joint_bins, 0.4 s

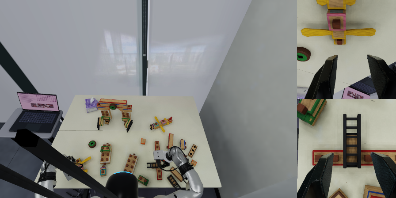R joints -47 -74 38 -3 25 19 76, 253 -165 84, -2 51 -86, 100 2 -1, 49. L joints -68 102 -60 20 26 -65 -55, 241 355 121, 23 16 -96, -57 82 0, 40. Camera -62 -68 1000, 68 -4 -73, -3 -100 2

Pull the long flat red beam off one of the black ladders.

128 128 127 126 128 129 128 155 128 128 128 128 128 128 128 128
